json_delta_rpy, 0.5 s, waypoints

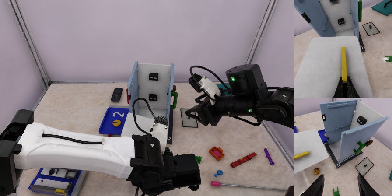R 269 -145 248, 58 59 -56, 76 -63 12, 59. L 173 0 178, 86 -1 -51, -16 -95 -25, 8. Camera -174 19 664, 76 -2 -65, -2 -100 0

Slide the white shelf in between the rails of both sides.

{"right": {"position": {"x": -8.3, "y": -1.8, "z": 11.9}, "rotation": {"roll": -0.2, "pitch": -1.2, "yaw": 3.3}, "grip": 0.64}, "left": {"position": {"x": 20.9, "y": -7.6, "z": 5.7}, "rotation": {"roll": 3.0, "pitch": -2.8, "yaw": -0.5}, "grip": 0.00}}
